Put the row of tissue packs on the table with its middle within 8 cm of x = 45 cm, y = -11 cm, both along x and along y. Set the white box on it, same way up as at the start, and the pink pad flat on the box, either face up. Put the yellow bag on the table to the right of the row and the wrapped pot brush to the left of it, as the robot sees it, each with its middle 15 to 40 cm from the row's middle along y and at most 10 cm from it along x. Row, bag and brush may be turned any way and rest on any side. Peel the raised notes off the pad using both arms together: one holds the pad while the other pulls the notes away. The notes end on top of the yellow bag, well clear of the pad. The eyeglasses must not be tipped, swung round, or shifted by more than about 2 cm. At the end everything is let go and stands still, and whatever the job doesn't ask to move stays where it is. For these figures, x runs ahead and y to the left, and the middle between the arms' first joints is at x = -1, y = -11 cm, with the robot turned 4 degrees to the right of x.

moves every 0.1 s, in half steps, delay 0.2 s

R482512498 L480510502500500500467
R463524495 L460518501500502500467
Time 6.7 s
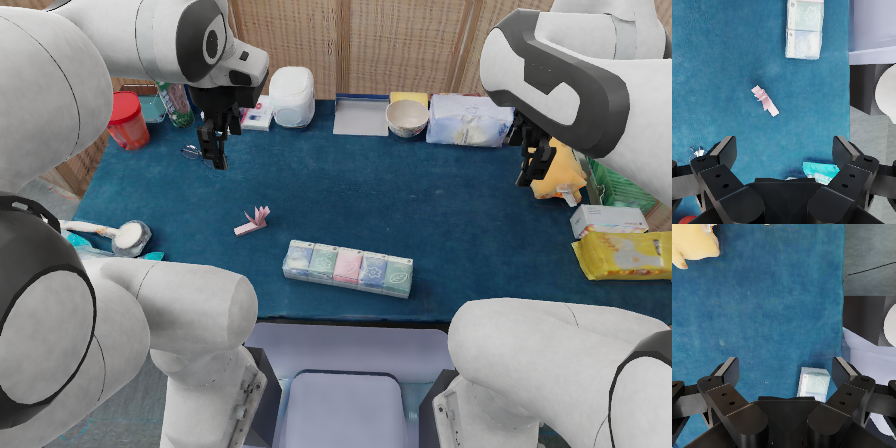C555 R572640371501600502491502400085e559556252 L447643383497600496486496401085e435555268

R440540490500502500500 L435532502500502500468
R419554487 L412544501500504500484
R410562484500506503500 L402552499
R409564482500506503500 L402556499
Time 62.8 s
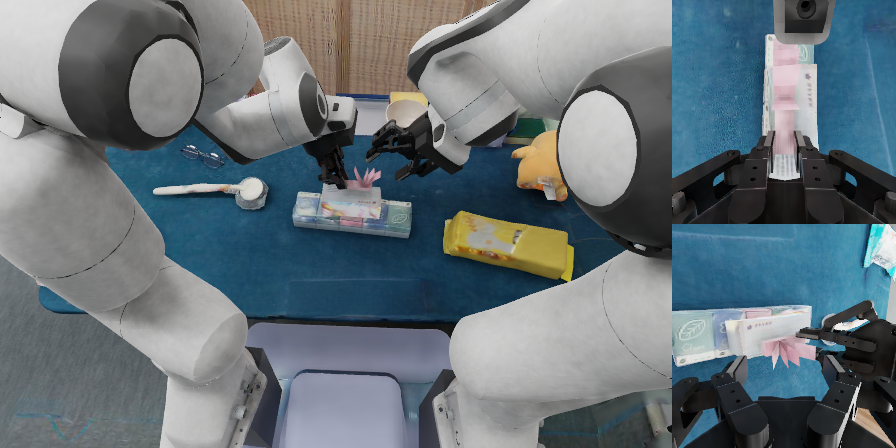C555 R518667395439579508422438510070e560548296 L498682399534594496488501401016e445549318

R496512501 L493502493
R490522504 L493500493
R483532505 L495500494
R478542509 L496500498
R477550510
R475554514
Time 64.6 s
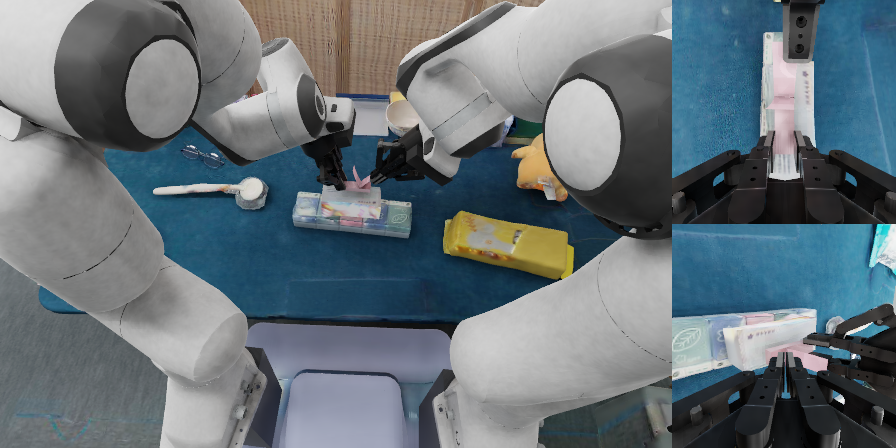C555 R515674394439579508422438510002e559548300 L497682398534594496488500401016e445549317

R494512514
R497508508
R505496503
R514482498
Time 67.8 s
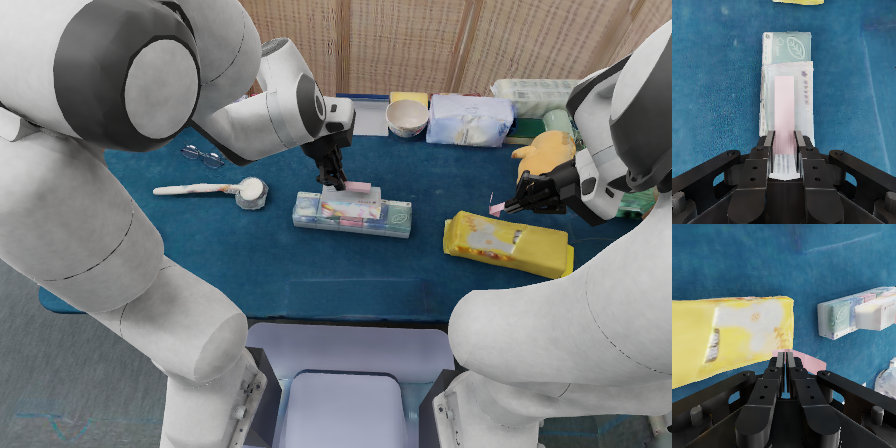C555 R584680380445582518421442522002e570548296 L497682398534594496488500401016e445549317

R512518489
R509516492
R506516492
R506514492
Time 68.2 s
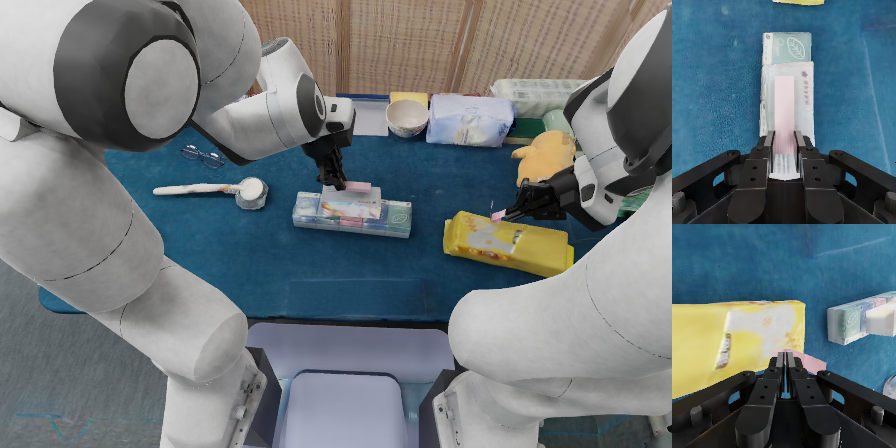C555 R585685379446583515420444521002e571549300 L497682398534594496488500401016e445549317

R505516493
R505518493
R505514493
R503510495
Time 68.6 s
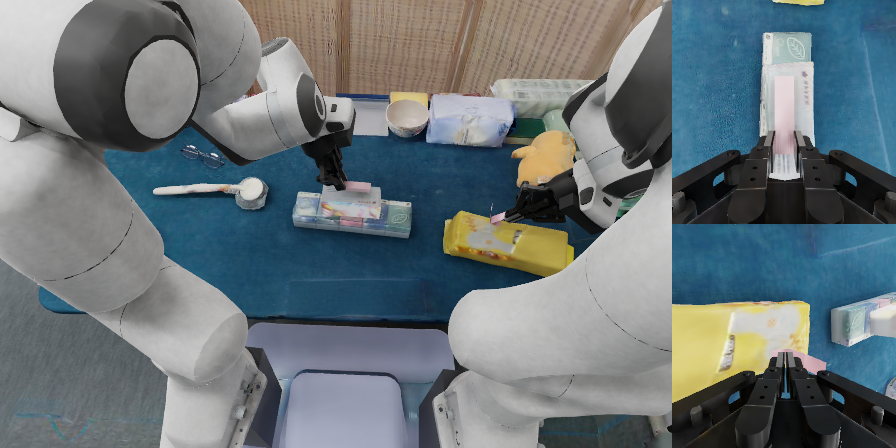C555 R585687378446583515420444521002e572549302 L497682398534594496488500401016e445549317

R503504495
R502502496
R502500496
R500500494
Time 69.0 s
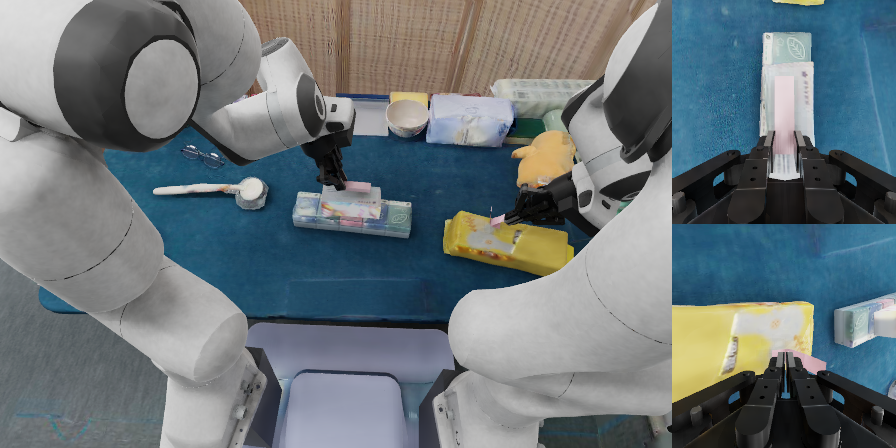C555 R586689378446583515420444522002e572549304 L497682398534594496488500401016e445549317

R500500494
R500500494
R500500494
R500500494
R500500494
R500500494
R500500494
R499498496
R497498497
R495496497
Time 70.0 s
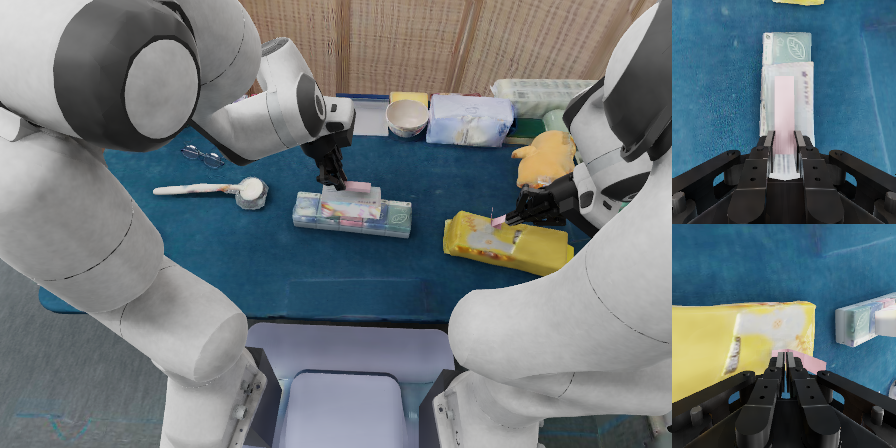C555 R586689378446583515420444522002e572549304 L497682398534594496488500401016e445549317

R495496497
R495496497
R495496497
R495496497
R496496498
R496498498
R499498499
hold
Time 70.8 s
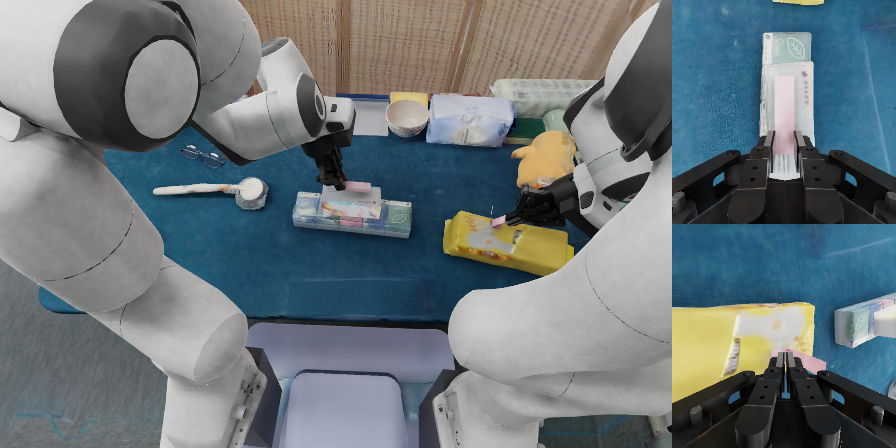C555 R586689378445582515421443522002e572549304 L497682398534594496487500401016e445549317

hold
R499506499 L500508500
R499514499 L501514501
R499522499 L501522501
R500528497 L503526503
R501524499500500500540 L504522504500498500539
R504518502499502499540 L505514509501498499539
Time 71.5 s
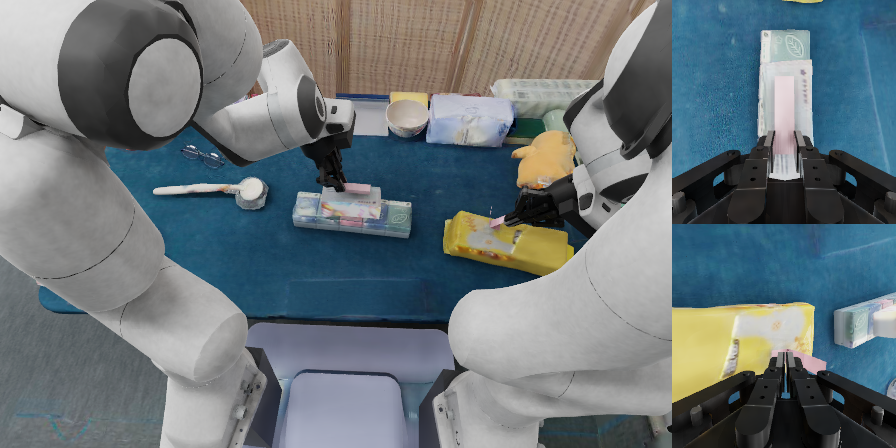C555 R586690378444582515421442522002e573550305 L497683397533594495487499401016e445549318

R505510503500502497540 L505508509503498497539
R507506505500502497528 L505504509504498496528
R508504506500500497515 L505502509504498496515
R508504506 L505502509
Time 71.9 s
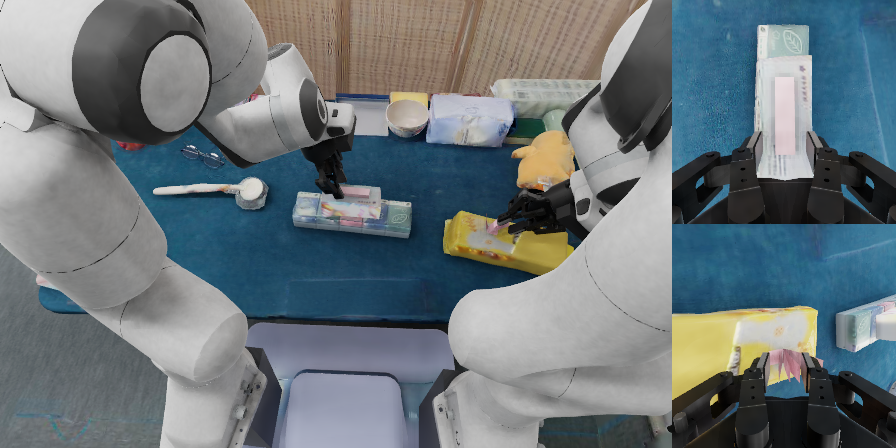C555 R585692377443581515422442522030e573550307 L497685397533594494487498401040e446550319

R508504506 L505502509
R508504506 L504502507
R507504505 L504502507
R507504505 L504504504
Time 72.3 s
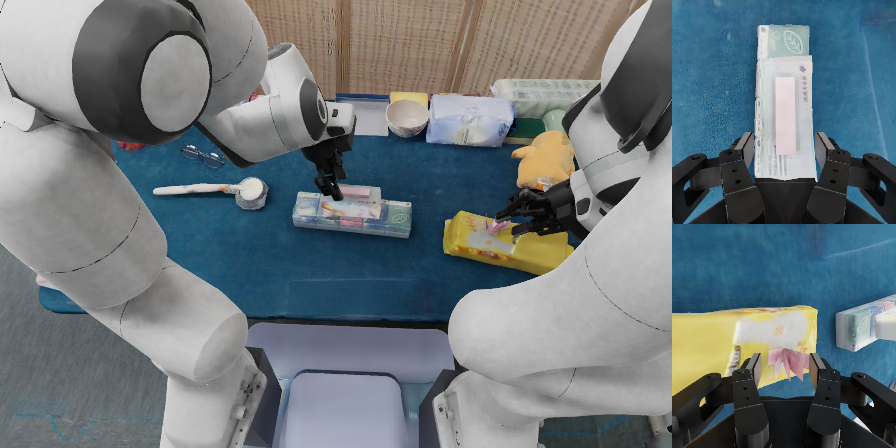C555 R585692377443581515422442522045e573550307 L497685398533594494487498401055e446550319

R505504503 L504504504
R504504502 L504504504
R504504502 L503504503
R516484497 L503484503
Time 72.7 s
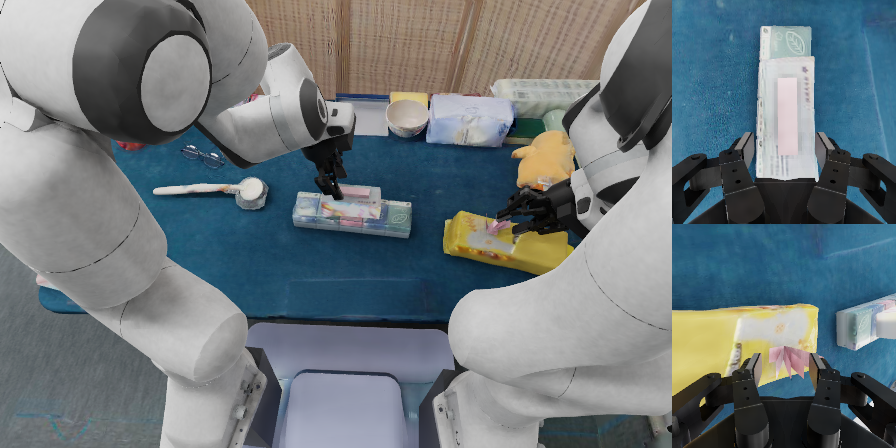C555 R586692378444581515422442522045e573550307 L497685398533594494488498401055e446549319

R529466493 L501464504
R544442490 L496440504
R550422484500498497500 L490418501
R544422498502486496500 L478402496
R532430512506474492500 L466396495
R518452527506462489500 L459404496
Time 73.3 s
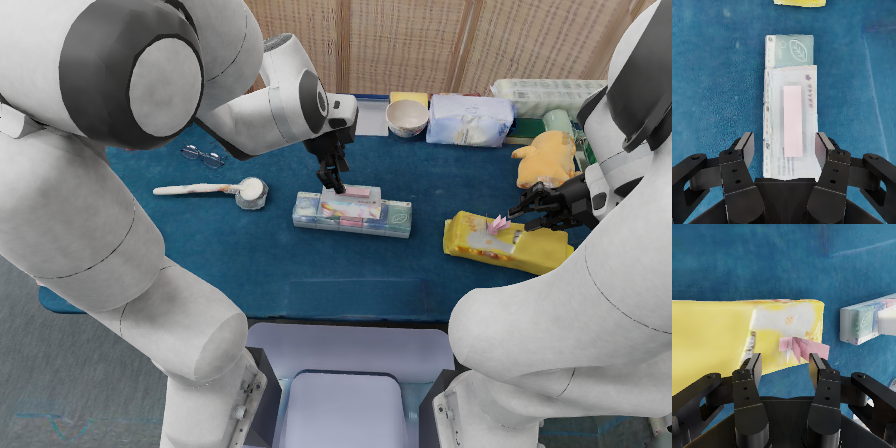C555 R592688378445582515420443520045e574550306 L498680399534594495487500401055e444549317

R509474537508454488500 L459416493
R506488543508448485500 L468444491
R504502547508444485500 L475468490
R507508550507442483500 L482484489
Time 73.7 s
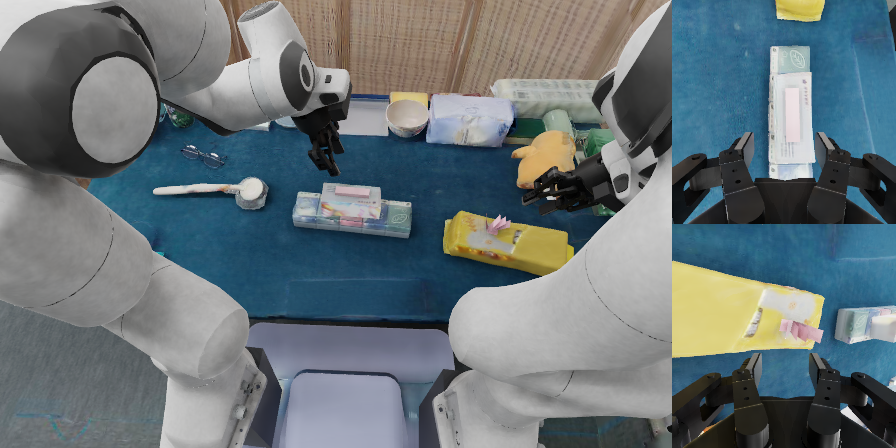C555 R597680382447584512416446503045e574550304 L495667400535594496487501401055e439548308

R508510551507442483500 L485494489
R511510552507442483500 L485494489
R511506552507442483500 L485494489
R514504552507444483500 L484494491
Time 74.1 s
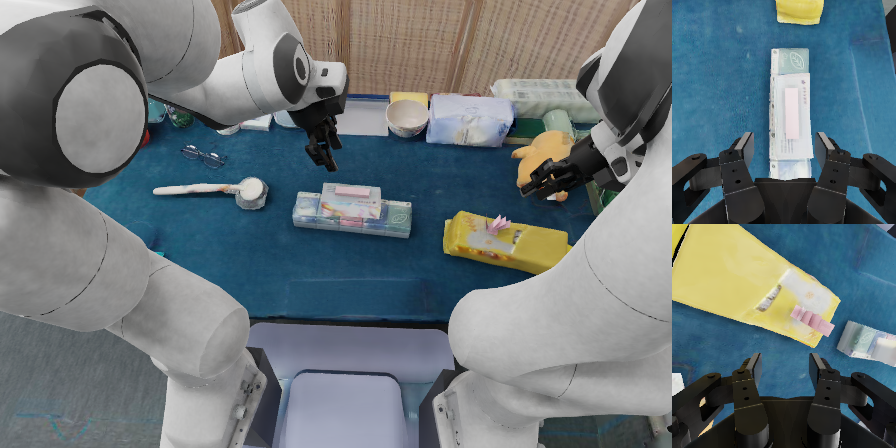C555 R597681389451587505414453480045e574551310 L494665400535594496487501401055e438547306

R514502552507444483500 L485494492
R514500552507444483500 L485494492
R514500552508444482500 L485494492
R514500555508444482500 L485494492
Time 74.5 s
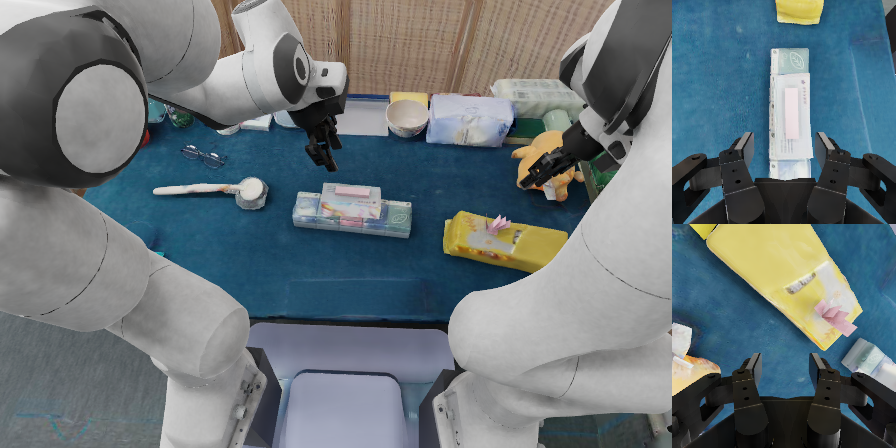C555 R600682398458591497421463451045e575554318 L494665400535594496487501401055e438547306

R515498556508444482500 L485494492
R517498558510446481500 L486494491
R518500559510446481500 L491494492
R518500559512446481500 L493494493
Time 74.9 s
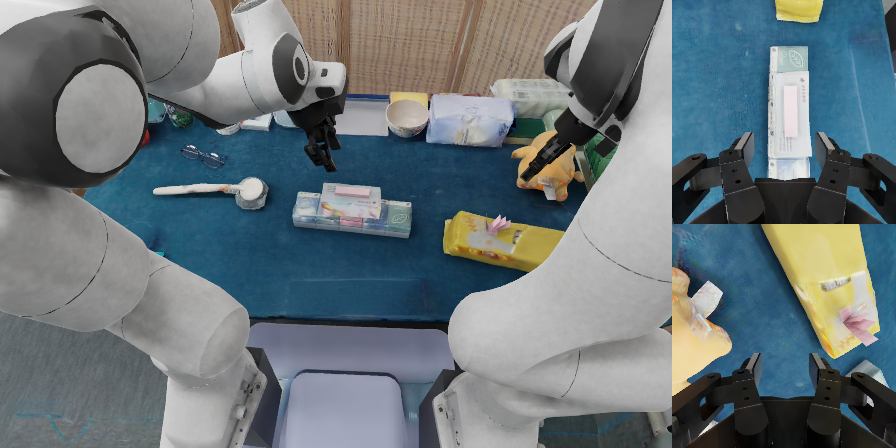C555 R601683406466594492436471429045e574556324 L493665400534594496488500401055e437547306

R519500561512446481500 L496496493
R521500562514446480500 L496498493
R521498562513446478500 L496500493
R519498563513446478500 L496500493
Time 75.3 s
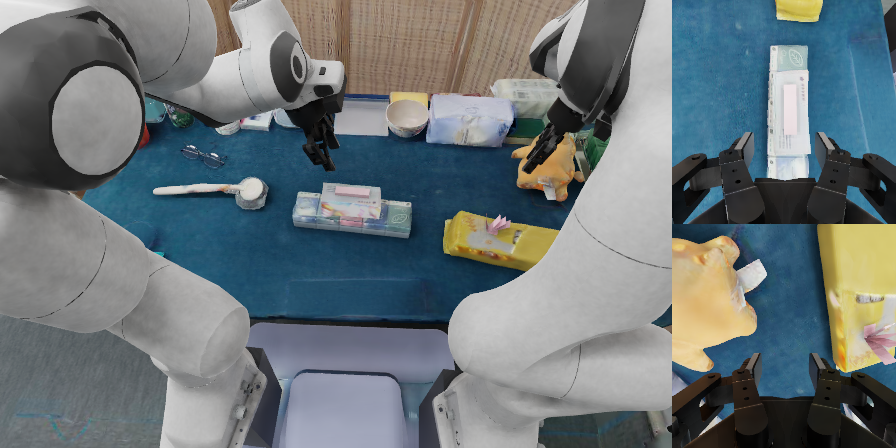C555 R603684414475596491455480413045e574559328 L493664400534594496488500401055e437547305

R518496565514446480500 L496500493
R516496563512450481500 L496500493
R518494559512454481500 L496500493
R517494552511460482500 L496500493
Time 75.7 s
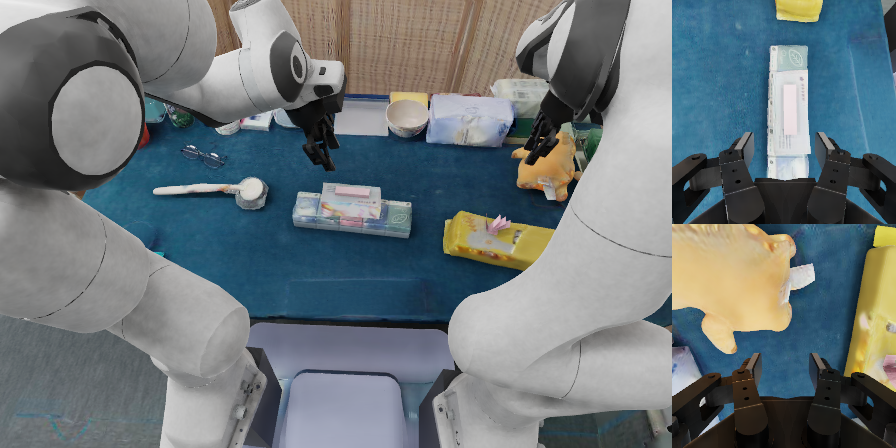C555 R605685422485599492479489403045e574561332 L493664400534594496488500401055e437547305

R514492546511464485500 L496500496
R512490540509470486500
R511490536508474488500
R508488527506482489500
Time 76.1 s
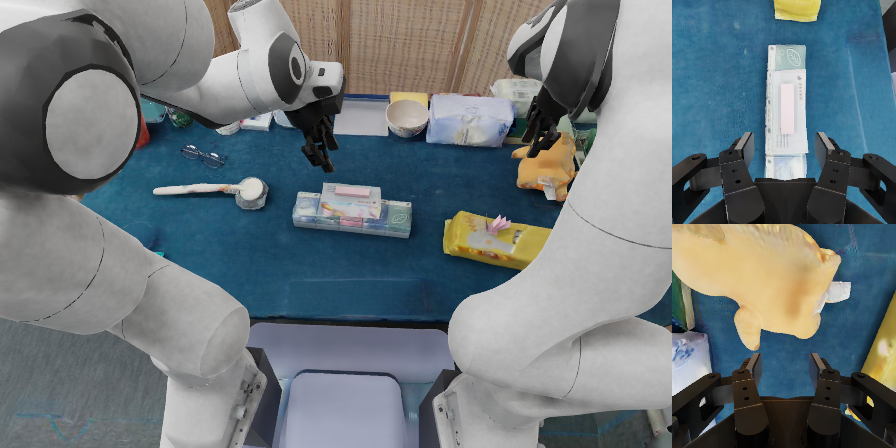C555 R607685427491599495497494400045e574563335 L492664399534594496488500401055e437547304

R507488526506484489500
R507488526506482489500
R506488524505484490500
R506488527505484490500
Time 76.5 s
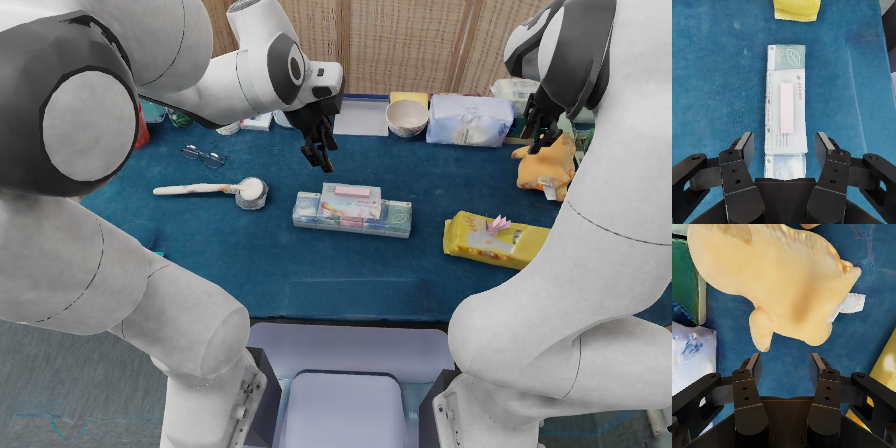C555 R608686431495600497508497400045e574564336 L492664399534594496488500401055e436547304

R507488529506484489500
R507488526508488491500
R506488522506492492500
R503486516505494493500
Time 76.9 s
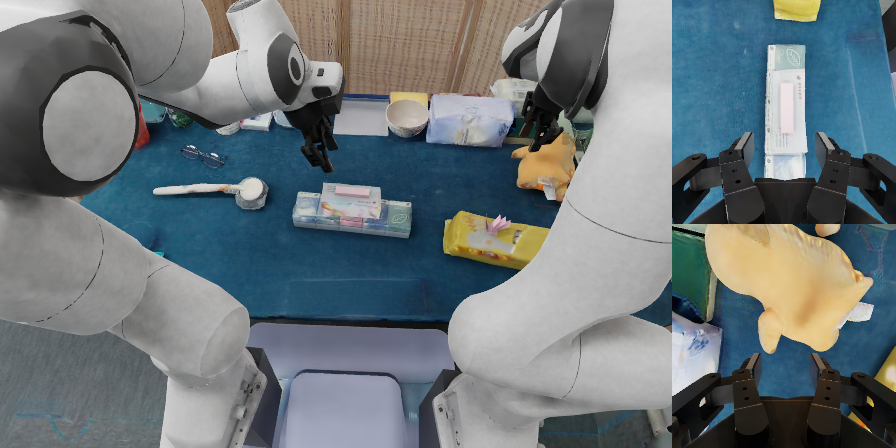C555 R608686433497600498516499401045e574564337 L492664399534594496488500401055e436547304

R504486513502496493500
R504484513502498493500
R504484513502498493500
R502486511503498495500
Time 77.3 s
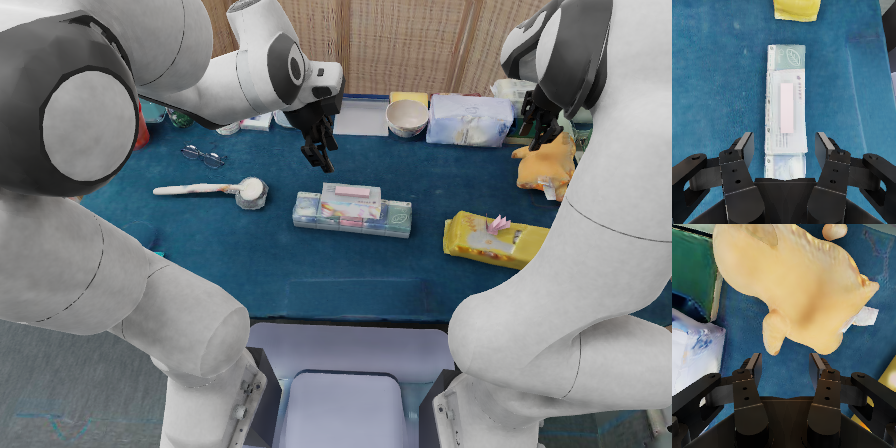C555 R608686434497600499518499402045e574564337 L492664399534594496488500401055e436547304

R502486511503498495500
R501486510503498495500
R501486510503498495500
R501486510503498495500
R501486510503498495500
R502486509503498495500
R502486509
R503488506
R503490503
R503490500
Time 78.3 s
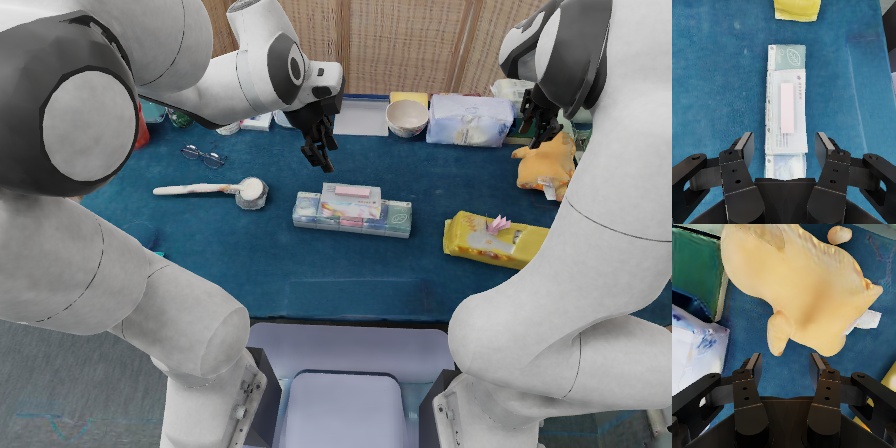C555 R608685435499600500519500402045e574564338 L492664399534594496488500401055e436547304

R503490500
R501492501
R500492500
R500492500
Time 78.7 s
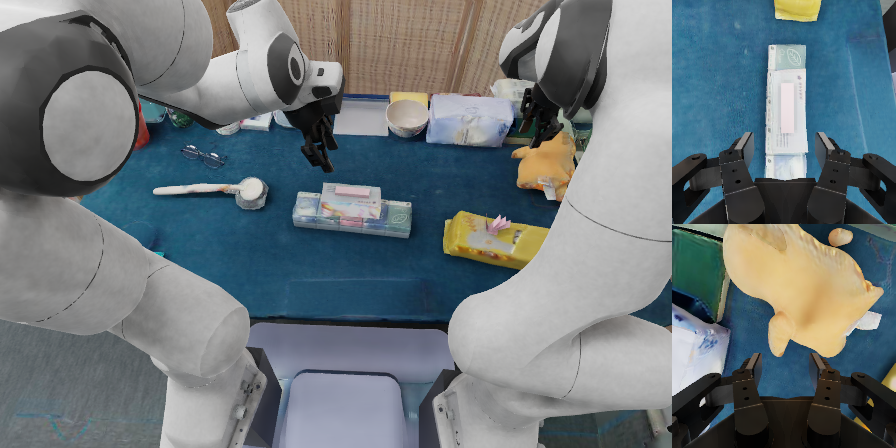C555 R608685435499600500520500402045e574564338 L492664399534594496488500401055e436547304

R501492499
R501492499
R501492499
R501492499
R501492499
R497508503499506499500
R493524507500508500500
R490540509500508500500
R489556512500508500500
R492562509500506500500
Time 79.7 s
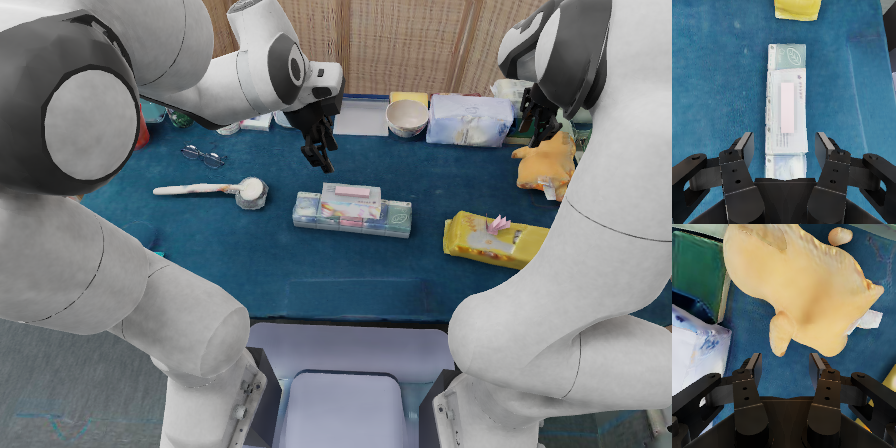C555 R608686436500600500518500402045e574565338 L492664399534594496488500401055e436547304

R495562507
R497556505
R498548504
R498544504
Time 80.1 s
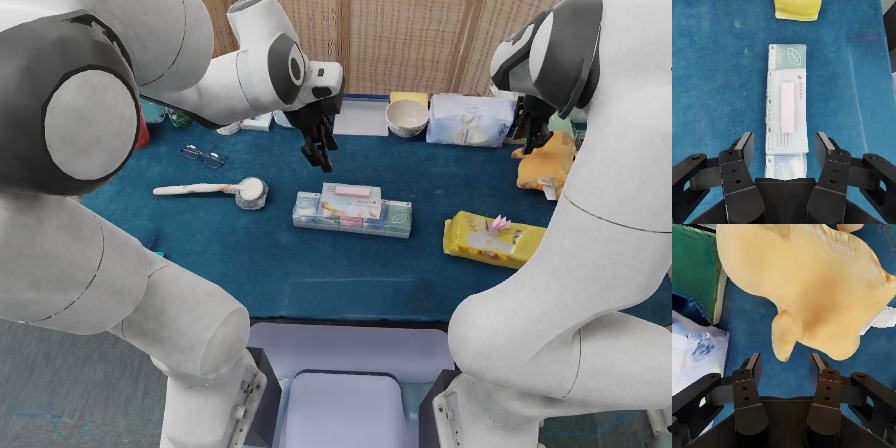C555 R607693437500600500517500401045e574568341 L492664399534594496488500401055e436547304

R498542504
R498532504500504503467
R498524504500504503467
R500514506500504503470
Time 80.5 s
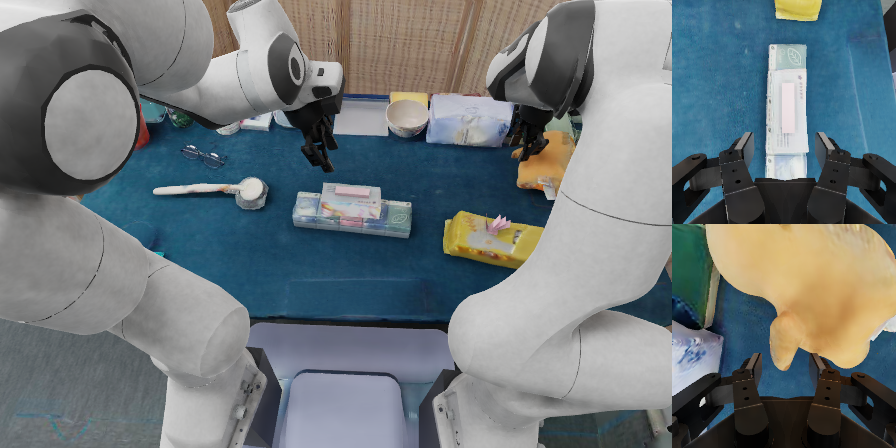C555 R607698436501600500517500401044e575570344 L492664399534594496488500401055e436547304

R501510507501504501485
R501508507
R501508507
R500508506
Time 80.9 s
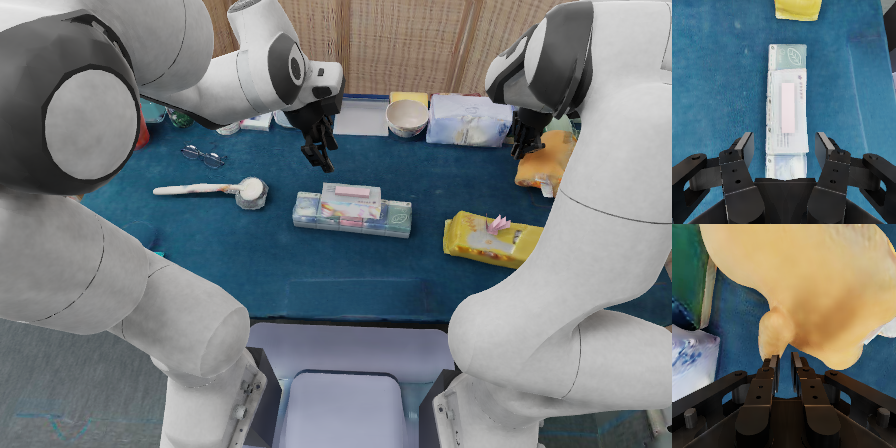C555 R607700436501600500517499401012e575570344 L492664399534594496488500401055e436547304

R500510506
R500510506
R500510506
R500508506
R500510497500496503500
R502508490500490503500
R502508482500482503500
R504506472501474501500
R505506469501472501500
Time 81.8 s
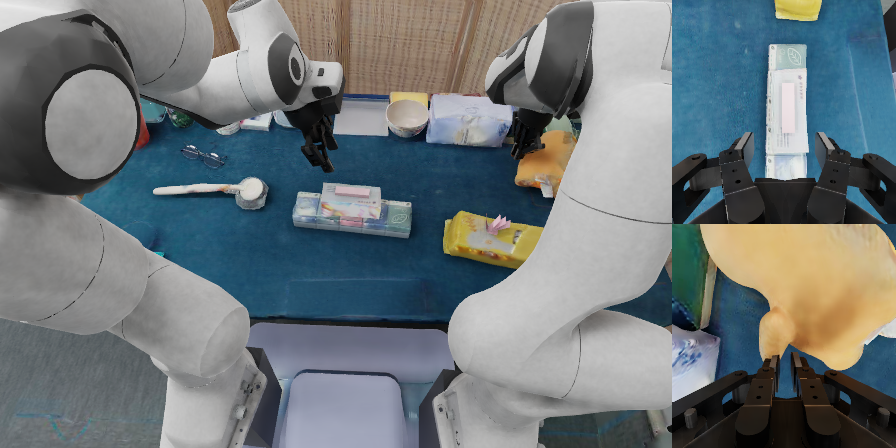C555 R607700436501600500517500401012e575571344 L492664399534594496488500401055e437547304

R503502465500474500500
R504498462500476500500
R502492463500476500500
R502490463500476500500
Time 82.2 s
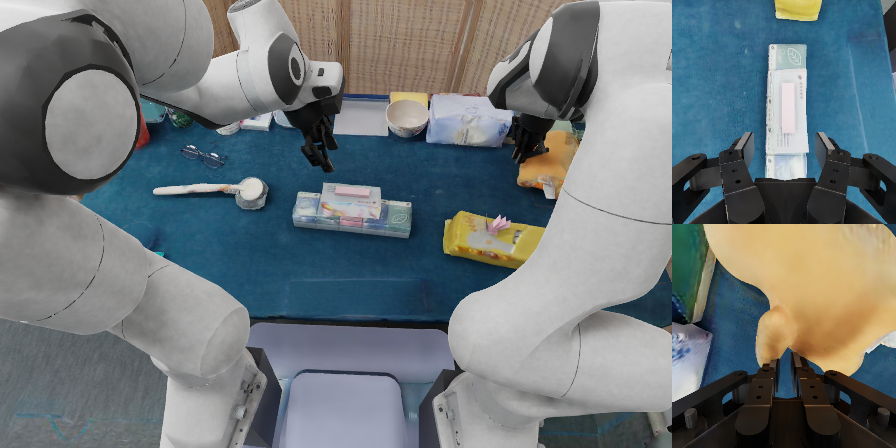C555 R608702434500600500528500404012e576570344 L492664399534594496488500401055e437547304

R504488462500476500500
R504488462500476500500
R504490462500478500500
R502490466500482500500
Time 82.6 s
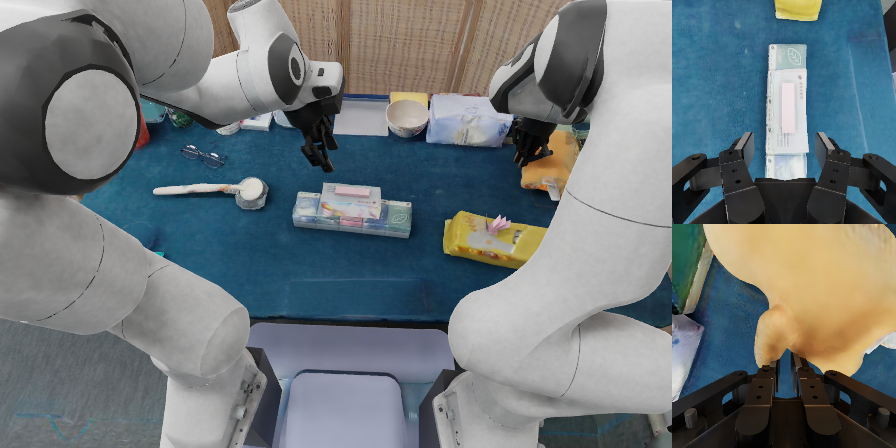C555 R608702432500600500537500407012e577569343 L492664399534594496488500401055e437547304

R499490472500488500500
R498490477500492500500
R497490481500492500500
R498490483500494500500
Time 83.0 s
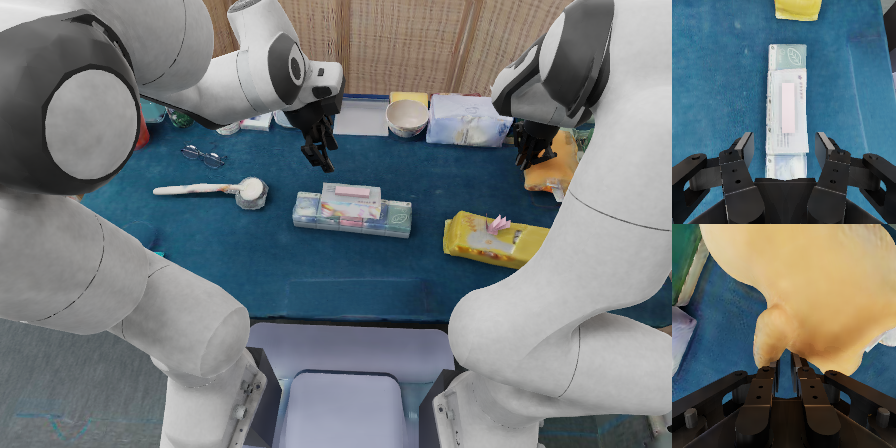C555 R609702430500600500542500409012e577568342 L492664399534594496488500401055e437547304

R498490483500494500500
R498490483500494500500
R498490483500494500500
R498490483500494500500
R498492483
R499494487
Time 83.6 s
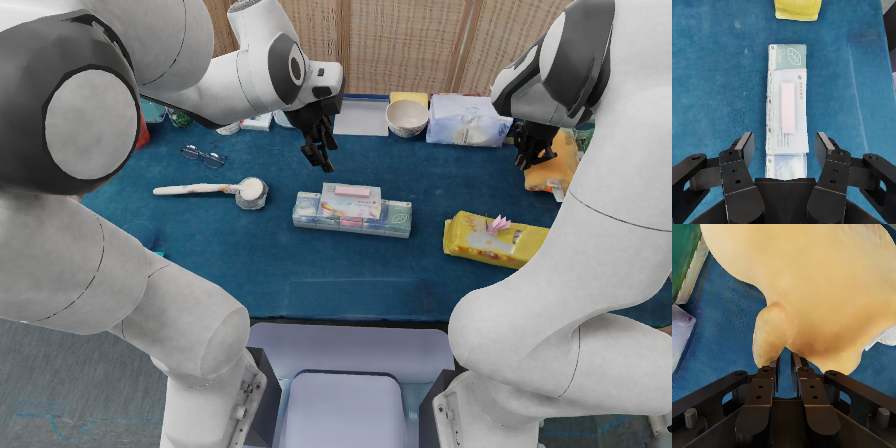C555 R609702429501600500543499410012e577568341 L492664399534594496488500401055e437547304

R499496493
hold
hold
hold
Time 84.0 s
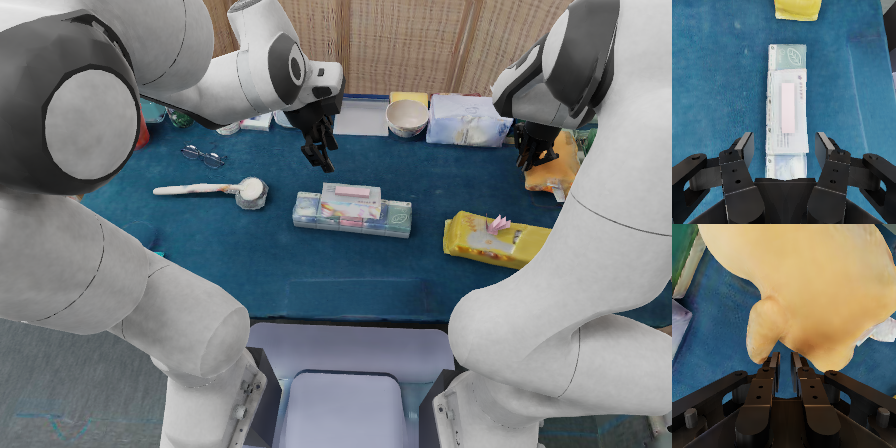C555 R609701427501600500544500410012e577567340 L492664399534594496488500401055e437547304

hold
R499480501500500500488
R497458503500500500488
R496440520500500500490
R494428532
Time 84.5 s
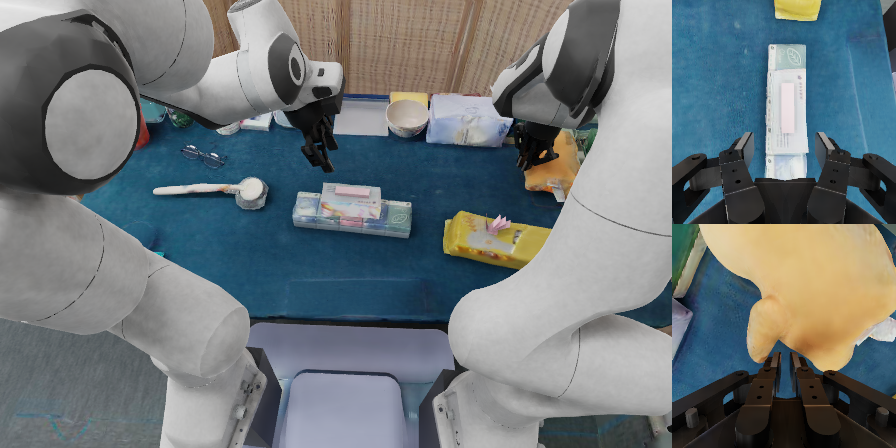C555 R609700427501600500544500410006e577566339 L492664399534594496488500401055e437547304

R495444558
R498466579497504503500
R502500587496504501499
R502532587494506503499
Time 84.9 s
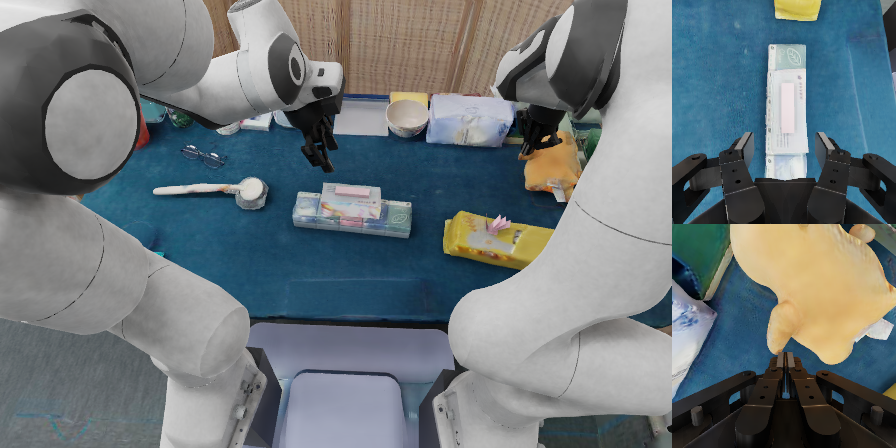C555 R608690432501600502545502411001e576564337 L492664399534594496488500401055e437547304

R503562567493508501499
R500582548493508501499
R501588531493508501499
R500584524496506501499
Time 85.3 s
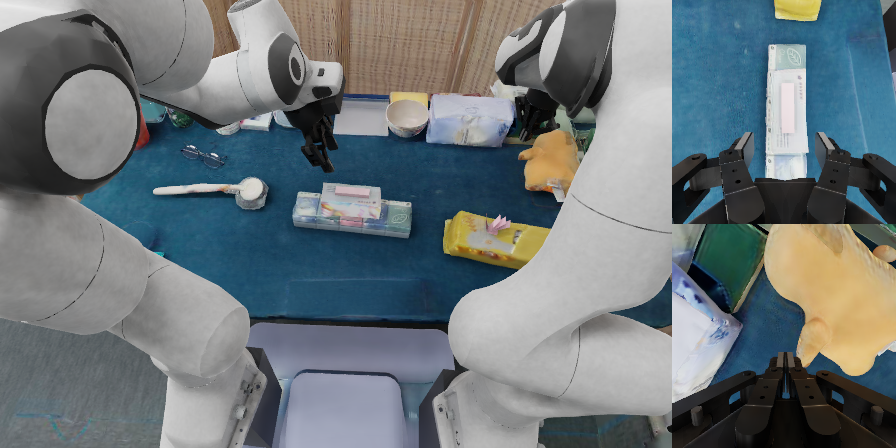C555 R609691441501600502546502411001e577568342 L492664399534594496488500401055e437547304

R499568517
R498552510500502500499
R499534501
R496520493500498500499
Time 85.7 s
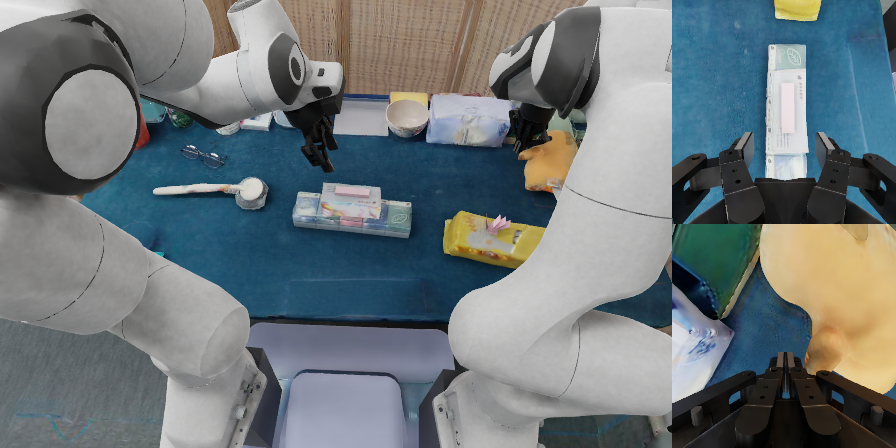C555 R609701441500600500546500411001e578574347 L492664399534594496488500401055e437547304

R497512484500494500499
R497510479500492500499
R497504473500492500499
R497500470500492500499
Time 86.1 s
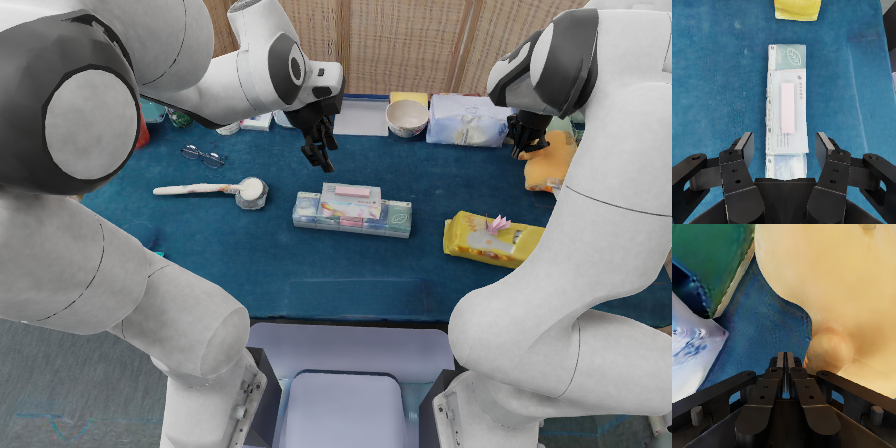C555 R609704440500600500547500412001e579575348 L492664399534594496488500401055e437547304

R496492471500492500499
R494486476500492500499
R491468487
R487452498
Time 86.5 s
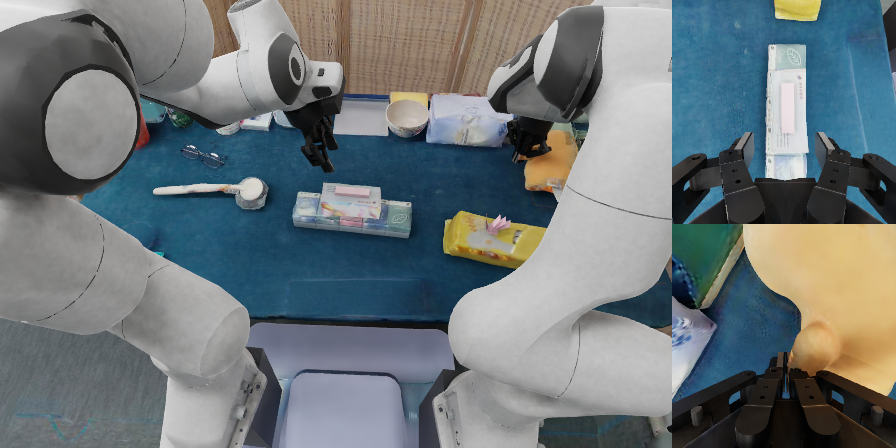C555 R609705436500600500551500414001e579573346 L492664399534594496488500401055e437547304

R486430499
R485414495
R485404489
R484400485
